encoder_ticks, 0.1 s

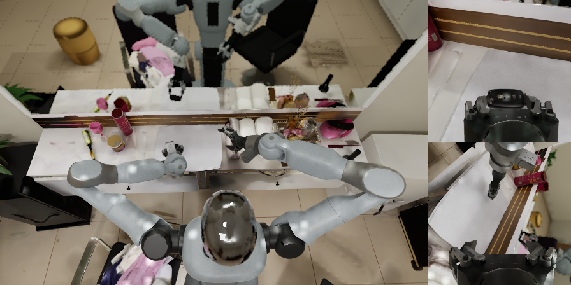R joints -98 -44 75 127 39 -11 -21, 448 -18 261, 51 59 -63, 48 41 78, 91. L joints 133 36 -75 -125 -136 -14 -65, 517 248 50, 67 19 -72, 26 -96 0, 69. Camera -102 38 1234, 48 -2 -88, -3 -100 0
935,1550,2899,3489,2497,1925,1807,91,3565,2452,1192,628,501,1889,1307,69

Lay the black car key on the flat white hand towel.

935,1550,2899,3489,2497,1925,1807,92,3569,2460,1191,626,499,1883,1303,29
